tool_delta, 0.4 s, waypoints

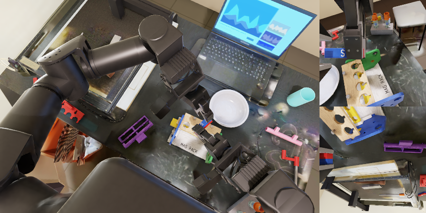R 131 660 104, -46 62 63, -47 -77 42, 18. L 147 628 153, 47 77 -42, -46 63 63, 36. Camera 899, 0 96 28, 100 0 0

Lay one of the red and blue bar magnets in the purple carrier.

R500500500500500500482 L501501522500500500501
